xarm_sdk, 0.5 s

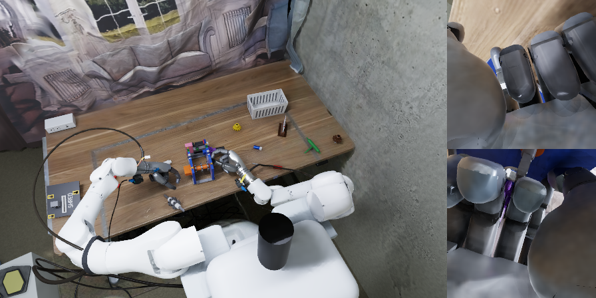R 483 -22 105, 31 95 9, -93 28 24, 0, tips -40 -162 224, -40 -167 224, -8 -128 156, 13 -124 144, 20 -139 139. L 415 170 89, -62 -22 -75, 76 -41 -50, 36, tips -55 149 226, -53 192 226, -16 144 139, 0 148 130, 17 150 127. Camera -195 170 1238, 52 -19 -83, -34 -94 0
right.set_servo_cartesian([483.5, -22.1, 104.8, 70.0, 75.4, 142.7])
right.set_gripper_position(0)
right.move_thumb(-39.9, -161.8, 224.4)
right.move_index(-40.2, -166.6, 224.2)
right.move_middle(-8.1, -128.0, 156.0)
right.move_ring(12.7, -124.2, 144.1)
right.move_little(20.2, -139.3, 139.1)
left.set_servo_cartesian([414.6, 170.1, 89.3, -146.3, 25.0, 77.3])
left.set_gripper_position(321)
left.move_thumb(-55.2, 149.4, 225.7)
left.move_index(-53.3, 192.1, 225.6)
left.move_middle(-16.4, 143.7, 138.7)
left.move_ring(0.4, 147.9, 129.7)
left.move_little(17.3, 150.3, 126.5)

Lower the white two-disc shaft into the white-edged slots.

right.set_servo_cartesian([483.2, -21.9, 104.7, 70.1, 75.4, 142.8])
right.move_thumb(-40.0, -161.6, 224.5)
right.move_index(-40.1, -166.4, 224.1)
right.move_middle(-8.1, -128.0, 155.9)
left.set_servo_cartesian([401.0, 180.9, 82.1, -163.3, 22.4, 56.3])
left.set_gripper_position(342)
left.move_index(-53.2, 191.9, 225.6)
left.move_little(17.3, 150.3, 126.6)
